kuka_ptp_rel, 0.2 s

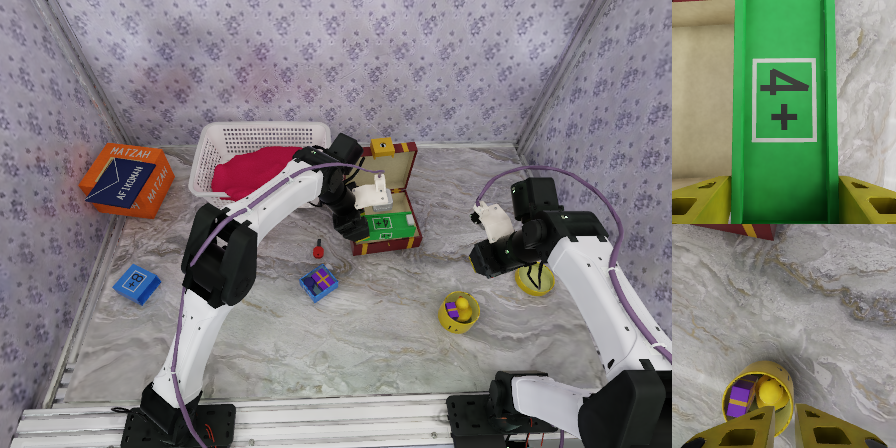R joints -1 68 59 -61 -10 -19, 255 -284 168, 33 15 -93, 32 -95 -4, 8. L joints -38 133 119 -56 23 45, 391 -59 111, 3 -49 -87, -100 -8 1, 49. Camera -122 35 848, 57 -4 -82, -4 -100 2

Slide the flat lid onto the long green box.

R: PTP_REL {A1 -0.64, A2 1.55, A3 2.06, A4 -0.49, A5 0.47, A6 0.36}
R: GRIP(7.3)
L: PTP_REL {A1 0.05, A2 -0.13, A3 -1.57, A4 1.01, A5 0.33, A6 0.74}
L: GRIP(37.6)
